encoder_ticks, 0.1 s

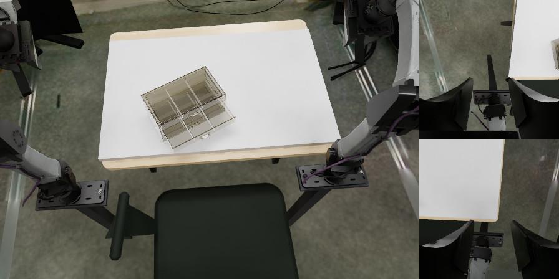R joints -9 85 108 -86 -6 -10, 275 -433 300, 45 3 -89, 4 -100 -1, 56. L joints 11 83 104 -85 6 8, 267 437 292, 44 -2 -90, 2 -100 4, 55. Camera -303 -6 921, 45 -2 -89, -7 -100 -1
1944,3017,3272,1066,1978,1932,56,2172,2996,3230,1077,2119,2137,55

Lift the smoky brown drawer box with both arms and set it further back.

2032,3008,3185,1145,1885,1969,55,2125,2889,3079,1178,2179,2058,54
